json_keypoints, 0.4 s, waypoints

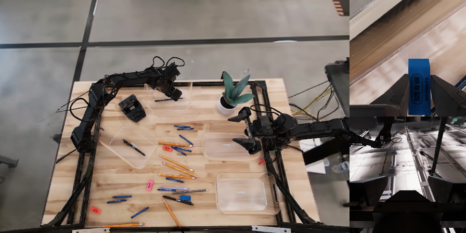R -13 -205 273, -7 96 29, -99 -9 6, 80. L 308 56 33, 27 -20 -94, -61 -79 0, 19. Camera -307 7 1033, 42 1 -91, -1 -100 -2
{"right": {"points": [-4.3, -319.7, 238.4, 37.0, -200.6, 269.9, -62.3, -209.6, 275.9]}, "left": {"points": [276.3, 80.0, 146.0, 296.4, 40.5, 32.8, 320.2, 71.0, 33.0]}}

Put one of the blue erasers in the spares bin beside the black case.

{"right": {"points": [-4.3, -319.7, 238.3, 37.0, -200.6, 269.8, -62.2, -209.5, 275.7]}, "left": {"points": [276.4, 79.7, 148.5, 291.6, 33.8, 35.3, 324.9, 76.6, 35.4]}}
